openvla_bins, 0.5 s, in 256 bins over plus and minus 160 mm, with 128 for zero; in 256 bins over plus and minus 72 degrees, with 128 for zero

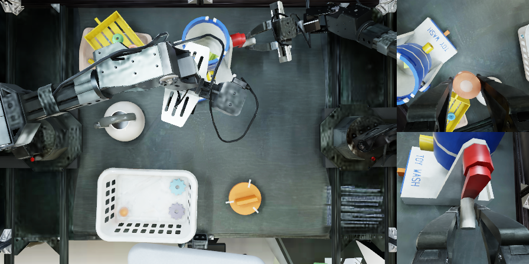R 139 -252 767, -87 11 49, -24 -95 -21, 17. L -15 -82 592, 16 8 98, -34 94 -2, 31. Camera 870, 1 -1 -100

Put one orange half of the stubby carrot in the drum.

128 128 128 128 128 128 0 158 39 130 134 135 84 0
